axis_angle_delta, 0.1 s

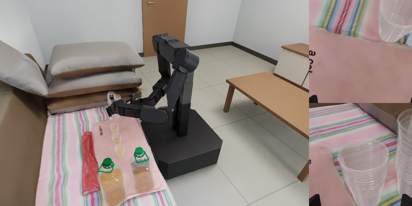R 463 -100 121, 87 -42 -27, -44 -90 -2, 72. L 557 -3 155, 12 -61 -78, -98 -21 1, 79. Base. Camera 671 1168 1018, -28 -78 -56, -94 34 0

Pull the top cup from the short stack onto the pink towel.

right position: 0.5 -0.8 0.2; rotation: -0.89 -0.43 0.16 1.8; gripper: 7.2
left position: -0.5 -3.3 0.7; rotation: -0.18 -0.02 -0.98 11.8; gripper: 8.0
base: 0.0 0.0 0.0
